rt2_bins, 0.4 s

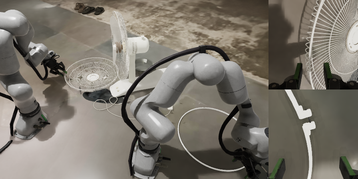R 60 -911 14, 0 0 -100, -82 -57 0, 90. L 440 455 77, 26 -48 -84, 40 -74 54, 40. Camera -518 -479 1008, 70 22 -68, 31 -95 0

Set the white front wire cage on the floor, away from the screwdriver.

0 128 128 128 128 128 128 0 131 122 118 128 128 128 141
